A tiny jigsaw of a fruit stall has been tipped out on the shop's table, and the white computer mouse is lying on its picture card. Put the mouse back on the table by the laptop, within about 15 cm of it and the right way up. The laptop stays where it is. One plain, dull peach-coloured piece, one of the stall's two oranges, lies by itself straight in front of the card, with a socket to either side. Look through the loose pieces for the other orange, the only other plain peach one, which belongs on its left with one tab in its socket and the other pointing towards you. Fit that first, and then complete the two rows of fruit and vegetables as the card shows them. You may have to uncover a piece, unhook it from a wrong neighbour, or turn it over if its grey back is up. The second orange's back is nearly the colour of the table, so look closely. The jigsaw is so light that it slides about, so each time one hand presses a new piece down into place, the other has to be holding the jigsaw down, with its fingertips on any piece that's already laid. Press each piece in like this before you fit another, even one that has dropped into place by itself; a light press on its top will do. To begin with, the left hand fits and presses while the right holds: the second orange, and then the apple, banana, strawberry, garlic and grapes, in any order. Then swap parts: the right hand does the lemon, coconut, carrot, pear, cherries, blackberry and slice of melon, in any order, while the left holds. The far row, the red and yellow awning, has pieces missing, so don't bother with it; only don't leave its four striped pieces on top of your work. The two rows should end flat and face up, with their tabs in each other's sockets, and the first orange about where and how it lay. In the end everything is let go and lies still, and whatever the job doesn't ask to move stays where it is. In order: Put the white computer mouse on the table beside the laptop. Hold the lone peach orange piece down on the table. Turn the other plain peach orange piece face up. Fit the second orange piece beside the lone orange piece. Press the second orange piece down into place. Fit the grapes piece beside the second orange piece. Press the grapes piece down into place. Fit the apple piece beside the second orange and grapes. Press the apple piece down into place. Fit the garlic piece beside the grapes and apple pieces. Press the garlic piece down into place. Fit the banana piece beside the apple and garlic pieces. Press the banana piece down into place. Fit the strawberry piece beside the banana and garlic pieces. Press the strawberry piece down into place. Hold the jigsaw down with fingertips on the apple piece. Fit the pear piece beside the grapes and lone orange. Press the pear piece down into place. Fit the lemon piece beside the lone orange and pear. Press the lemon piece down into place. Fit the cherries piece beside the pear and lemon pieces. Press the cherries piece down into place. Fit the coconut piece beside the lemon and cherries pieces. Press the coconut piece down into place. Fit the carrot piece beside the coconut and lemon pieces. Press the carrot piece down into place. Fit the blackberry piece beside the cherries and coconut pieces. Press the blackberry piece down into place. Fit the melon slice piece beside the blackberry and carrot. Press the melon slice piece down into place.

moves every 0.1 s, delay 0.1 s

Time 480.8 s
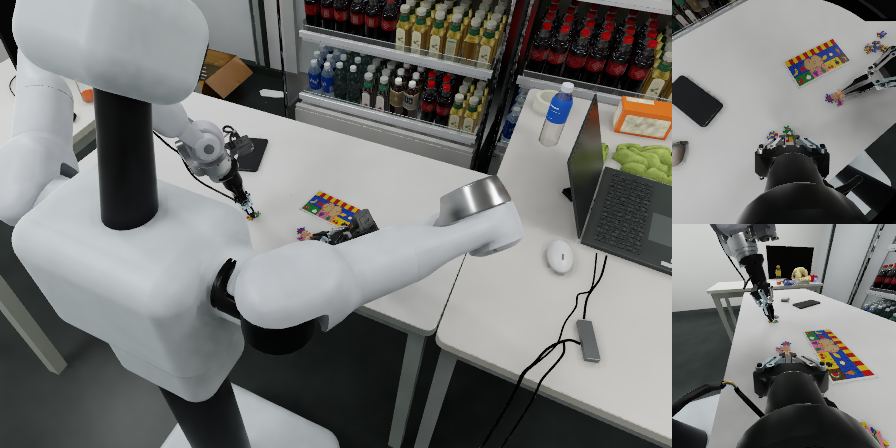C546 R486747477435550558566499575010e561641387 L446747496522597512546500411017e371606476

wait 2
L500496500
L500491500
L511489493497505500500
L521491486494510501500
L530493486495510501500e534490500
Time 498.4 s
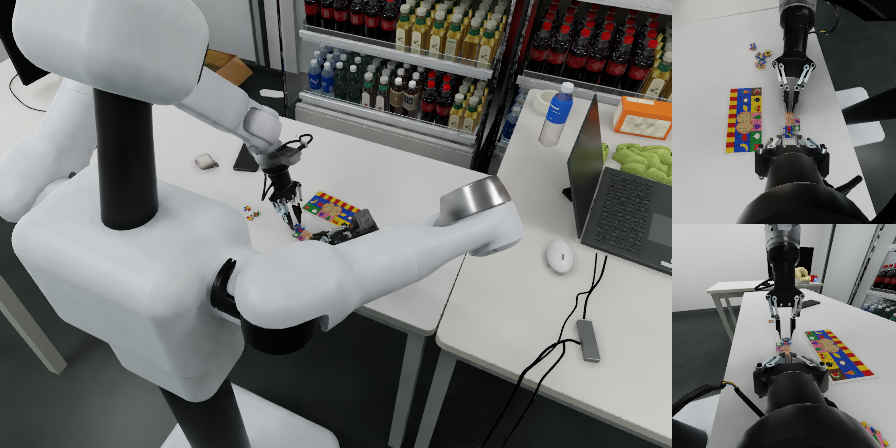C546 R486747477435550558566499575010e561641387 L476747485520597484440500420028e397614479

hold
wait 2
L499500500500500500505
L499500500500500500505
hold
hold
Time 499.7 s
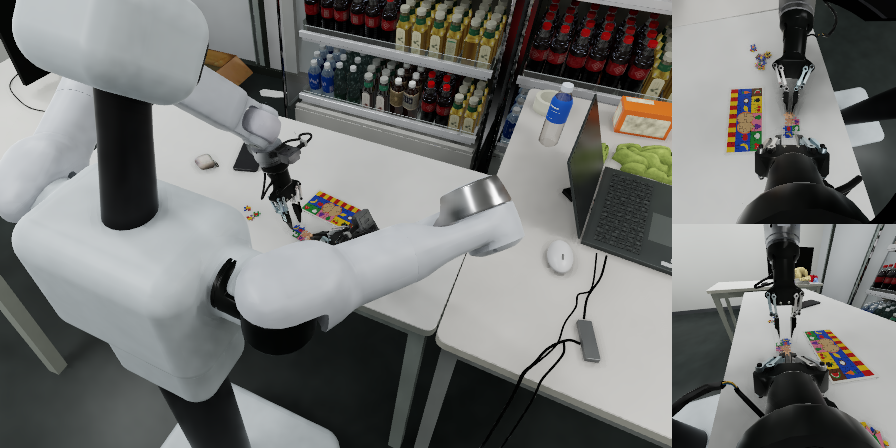C546 R486747477435550558566499575010e561641387 L476745485521597484440500420028e396613479

L502505499500500500483
L502504499
L502504500e496507503
L501504499e496508503
L500504498
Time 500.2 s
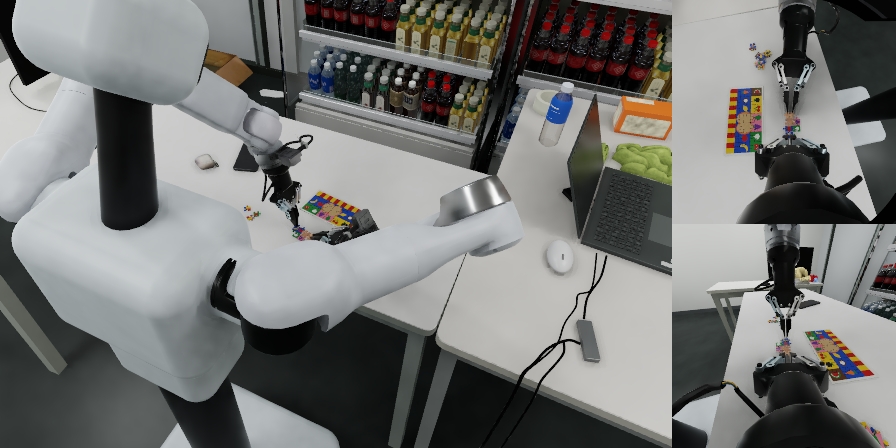C546 R486747477435550558566499575010e561641387 L476747485521597485440500420004e396614479

L500503499
L500502499
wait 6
L503495503501500499500
L507488506502499498500
L499487508502492499521
L491489508501485500521
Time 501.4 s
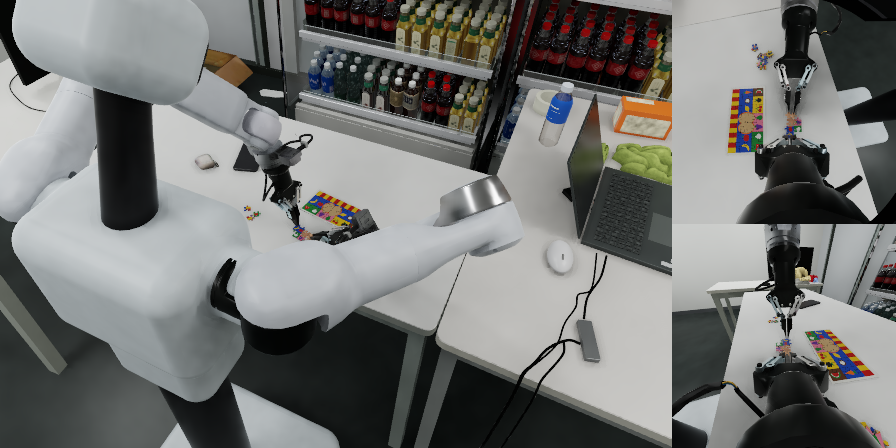C546 R486747477435550558566499575010e561641387 L477746486522597487442502418007e394615479

L480493507499483501515
L476494508499483501500
L474495511500483501500
L473497510500483500500
L473498509499483500500
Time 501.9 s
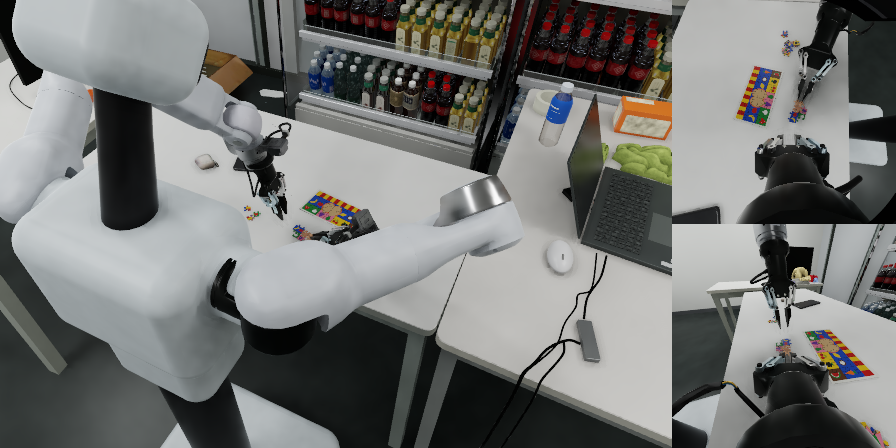C546 R486747477435550558566499575010e561641387 L467743492524597494470501405024e382613479

L473499509499483500500e480492495
L485498505500490500500e496487495
L485499505500492500500
L485500506500491500500
L484501506500491500500e495491496
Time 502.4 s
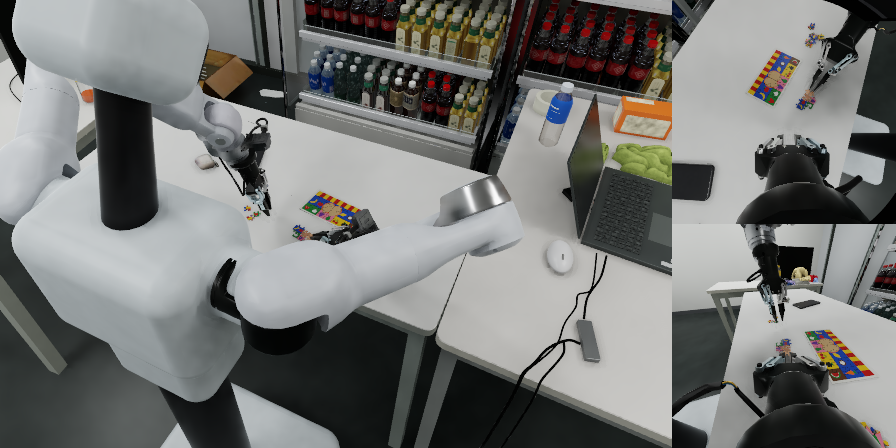C546 R486747477435550558566499575010e561641387 L457743496525597499493501400024e373610478

L489500504500493500500e504487496
L490500504500493500500
L492501503500491500500
L493501502500491500500e501493498
L495500501500493499500e506490497
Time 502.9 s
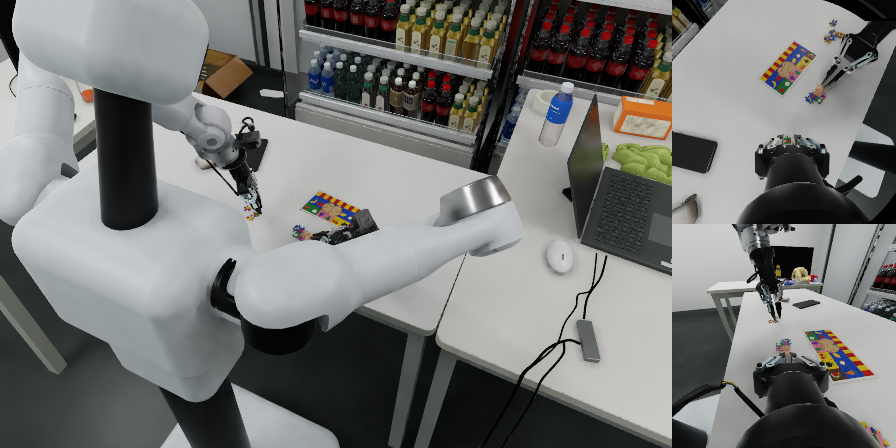C546 R486747477435550558566499575010e561641387 L451744498525597503510500400024e371608476

L495501502500497500500
L495502502
L498502501
L499502501e512493499
Le512493499
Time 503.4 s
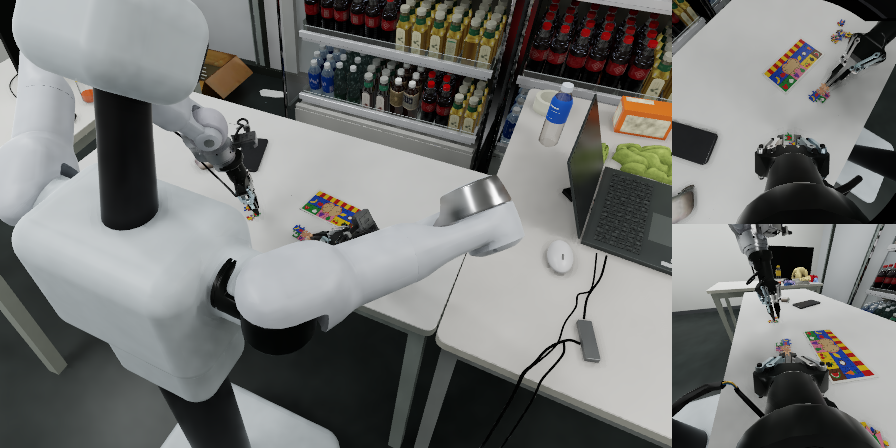C546 R486747477435550558566499575010e561641387 L449745498526597503514500401024e372606476

L499499502
L500499502
L501499501
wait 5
L500502501
L500504501500499500500
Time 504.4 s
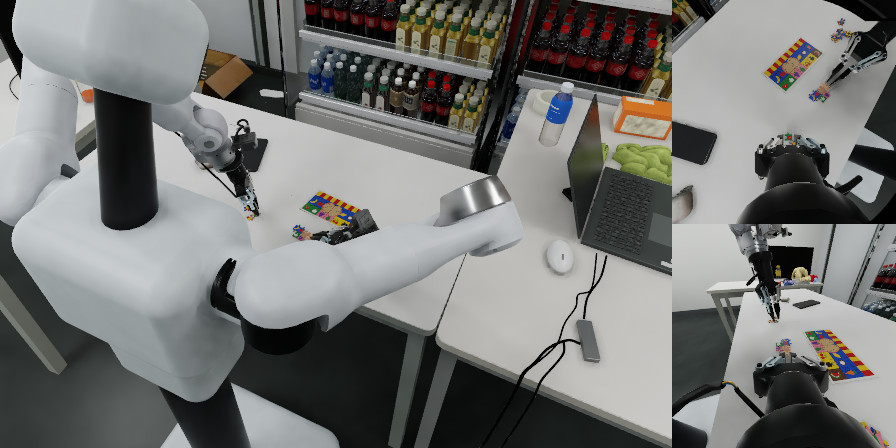C546 R486747477435550558566499575010e561641387 L449746499525597504514500401024e375605476

L499506500
L499506499
L500504500e507498500
L500502500e507497500
hold
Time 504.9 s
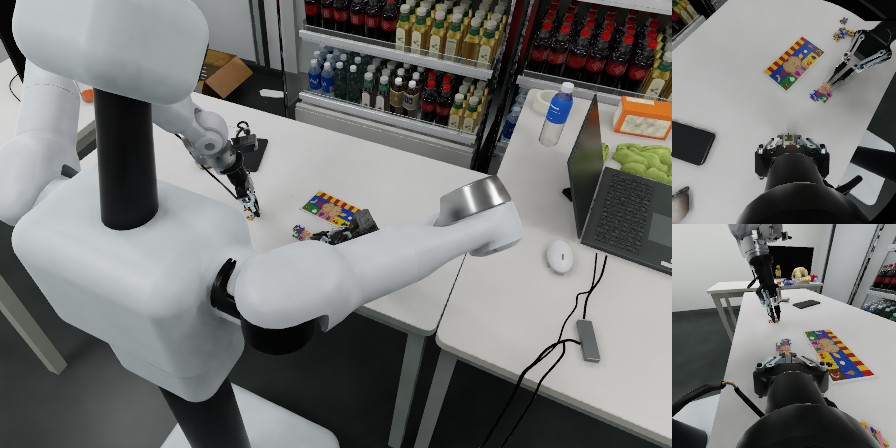C546 R486747477435550558566499575010e561641387 L450747499526597504515500401024e376605476

L498501499
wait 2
L499501499500500500491
L499501499500500500491
L499501499500500500493
L500500500
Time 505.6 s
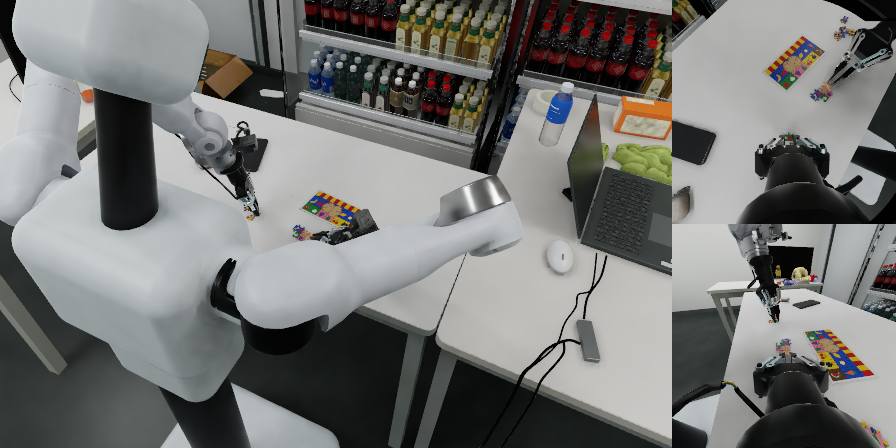C546 R486747477435550558566499575010e561641387 L449748499526597504515500401018e377605476

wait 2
L500496500
L501491500
L506489497500507501500
L512489493500515501500
L519492490501518501500
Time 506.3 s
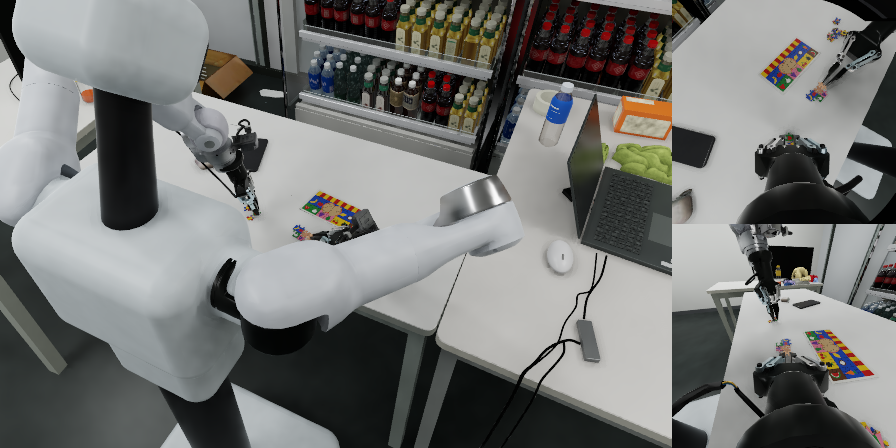C546 R486747477435550558566499575010e561641387 L450745497525597501508499400018e378603475

L524494488501518501500
L528496484500518500500
L529498484500518500500
L527500484500518500500
L527500485500518499500
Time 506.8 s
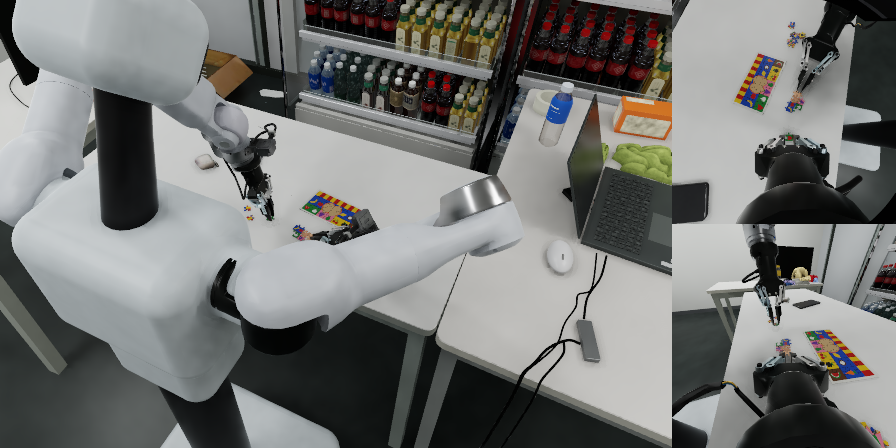C546 R486747477435550558566499575010e561641387 L461743489523597493475499403018e389601475

L517500492500511499500
L516500493500509499500e505508503
L516501491500510499500e504510504
L518501490500509499500
L513501494500507499500
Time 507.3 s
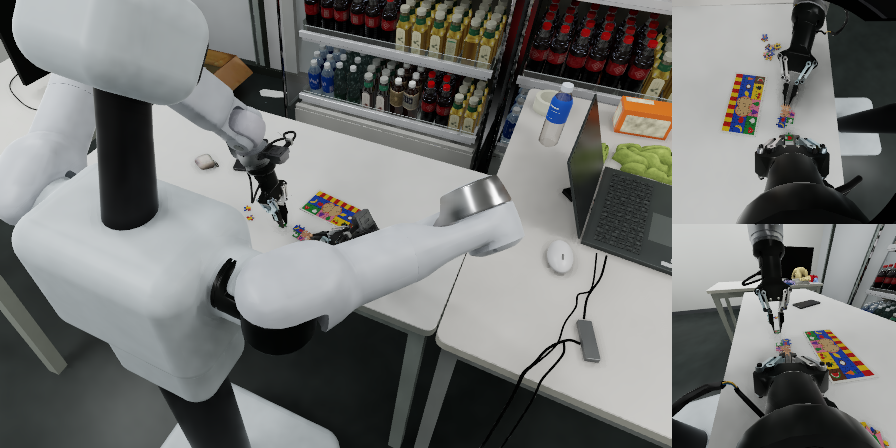C546 R486747477435550558566499575010e561641387 L469744483521597489455499411018e396604476

L512500495500509499500
L509501496500509499500e501509504
L509501496500509499500e499511505
L509501496499508499500
L508501498500504499500
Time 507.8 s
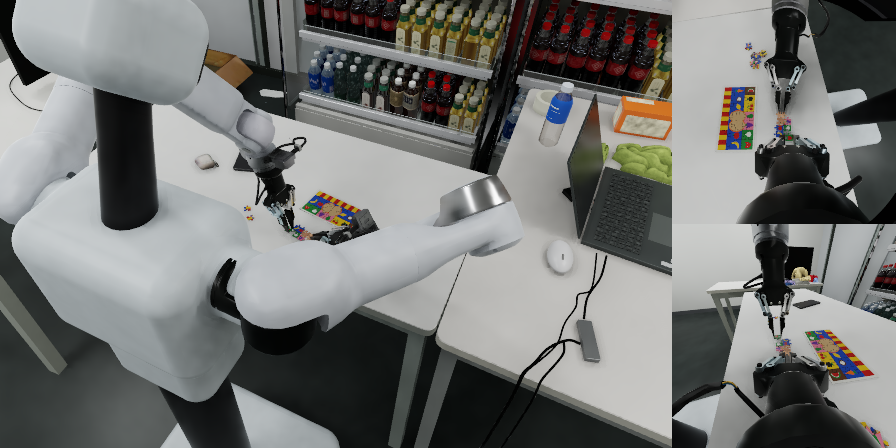C546 R486747477435550558566499575010e561641387 L473745480520597485441499419017e398607476

L507502499
L505503499e496508504
L504503499e494510504
L503501500
L502499501
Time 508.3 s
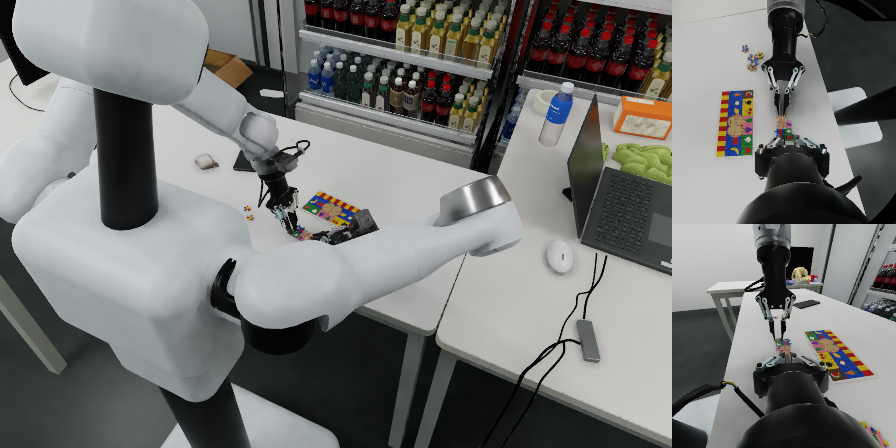C546 R486747477435550558566499575010e561641387 L474747480520597484439500420017e398610478

L502498501
L502498501
L502499501
hold
hold
hold
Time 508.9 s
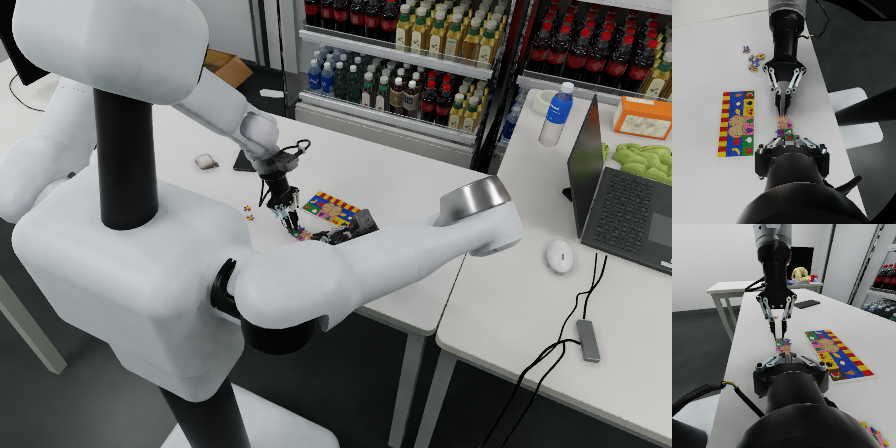C546 R486747477435550558566499575010e561641387 L475747480521597485440500420017e398610478

hold
L499500500
L498501501500501500500
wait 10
L500501500500500500505
L500500500500500500505
L500500500
